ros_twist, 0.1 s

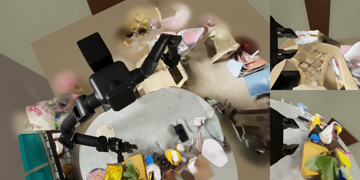R 429 -122 156, 63 53 -57, 10 -78 -61, 60. L -212 589 120, -85 0 -53, 52 -10 -85, 43. Camera 269 -19 1409, -22 13 -97, 52 86 0

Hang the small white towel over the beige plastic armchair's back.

finished: true
